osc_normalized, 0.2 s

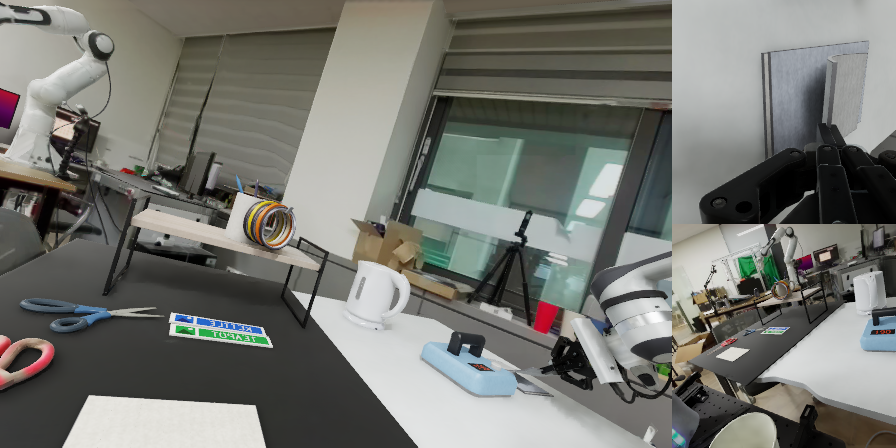R 508 -557 68, 72 -4 -69, 69 -7 72, 3. Camera 50 397 264, 88 -47 0, -44 -84 30

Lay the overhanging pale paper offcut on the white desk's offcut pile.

[-0.008, 0.003, -0.029, 0.000, 0.000, 0.000, 0.99]
